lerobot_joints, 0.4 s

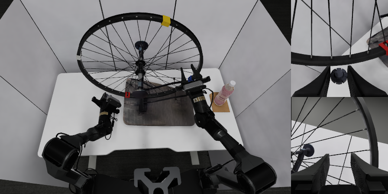R joints 23 74 -48 14 -37 -31, 390 -185 444, 93 23 27, 15 -95 28, 38. L joints -31 93 -36 -46 -48 73, 410 204 202, 97 4 -26, -16 -70 -70, 28. Camera -81 11 1035, 50 -2 -87, -4 -100 0
{"right_j1.pos": 22.6, "right_j2.pos": 73.6, "right_j3.pos": -47.9, "right_j4.pos": 13.8, "right_j5.pos": -37.2, "right_j6.pos": -31.3, "right_grip.pos": 38, "left_j1.pos": -30.7, "left_j2.pos": 93.0, "left_j3.pos": -35.6, "left_j4.pos": -45.5, "left_j5.pos": -48.0, "left_j6.pos": 72.7, "left_grip.pos": 28}

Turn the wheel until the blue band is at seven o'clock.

{"right_j1.pos": 24.9, "right_j2.pos": 74.8, "right_j3.pos": -75.2, "right_j4.pos": 8.1, "right_j5.pos": -9.2, "right_j6.pos": -59.0, "right_grip.pos": 38, "left_j1.pos": -30.7, "left_j2.pos": 93.0, "left_j3.pos": -35.6, "left_j4.pos": -45.4, "left_j5.pos": -47.8, "left_j6.pos": 72.9, "left_grip.pos": 0}
